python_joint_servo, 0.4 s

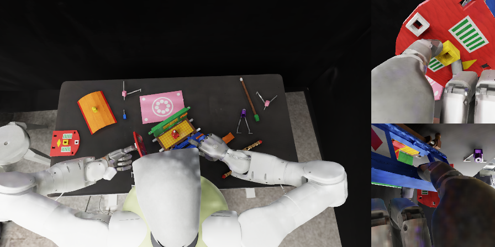R joints 87 -64 -41 119 -133 -36 -19, 334 -80 131, 34 54 -77, -68 -43 -60, 16, tips -39 -81 196, -36 -103 195, -20 -74 103, 1 -77 96, 20 -84 87. L joints 106 -67 -69 109 26 17 9, 333 169 121, 26 -95 14, 9 -12 -99, 22, tips -44 77 198, -42 109 198, -20 74 102, 0 76 96, 18 82 86. Camera 58 -20 1217, 33 -2 -94, -3 -100 1
right.servo_j([1.515, -1.114, -0.707, 2.081, -2.320, -0.635, -0.339])
right.gripper.move(0.016)
right.move_thumb(-0.039, -0.081, 0.196)
right.move_index(-0.036, -0.103, 0.195)
right.move_middle(-0.020, -0.074, 0.103)
right.move_ring(0.001, -0.077, 0.096)
right.move_little(0.020, -0.084, 0.087)
left.servo_j([1.848, -1.167, -1.197, 1.903, 0.459, 0.289, 0.158])
left.gripper.move(0.022)
left.move_thumb(-0.044, 0.077, 0.198)
left.move_index(-0.042, 0.109, 0.198)
left.move_middle(-0.020, 0.074, 0.102)
left.move_ring(0.000, 0.076, 0.096)
left.move_little(0.018, 0.082, 0.086)

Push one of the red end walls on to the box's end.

right.servo_j([1.503, -1.108, -0.711, 2.067, -2.330, -0.648, -0.345])
right.gripper.move(0.000)
right.move_thumb(-0.039, -0.081, 0.197)
right.move_index(-0.036, -0.102, 0.195)
left.servo_j([1.811, -1.149, -1.177, 1.984, 0.537, 0.150, 0.232])
left.gripper.move(0.000)
